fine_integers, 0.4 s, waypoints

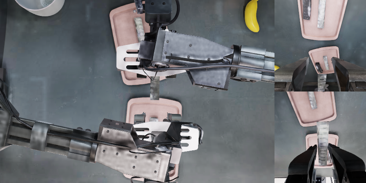R 72 -27 186, 0 2 -100, 0 -100 -2, 19. L -32 -31 166, 27 1 -96, -1 100 1, 46. Camera -8 -11 854, 5 3 -100, 2 -100 -3
7213,-2667,18620,-31232,42,-31,1896,-3198,-3088,16582,-124,28661,129,4590

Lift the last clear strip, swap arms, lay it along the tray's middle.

6917,-2841,17792,-31454,36,-92,584,-13,-2841,16734,-121,28669,136,4582
